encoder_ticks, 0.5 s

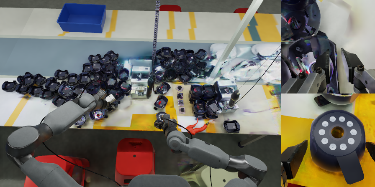R joints -16 43 -43 118 98 -22 65, 503 -93 24, 63 10 -77, 16 -99 0, 89. L joints -39 -37 96 -85 -79 27 22, 586 225 40, 32 -38 -87, -76 -65 0, 18. Camera 64 43 1148, 49 1 -87, 3 -100 0
1862,2539,1559,3386,3169,1794,2788,89,1609,1629,3144,1078,1152,2350,2296,18

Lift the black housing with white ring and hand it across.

1863,2539,1556,3386,3170,1794,2788,89,1611,1630,3145,1077,1152,2350,2296,18
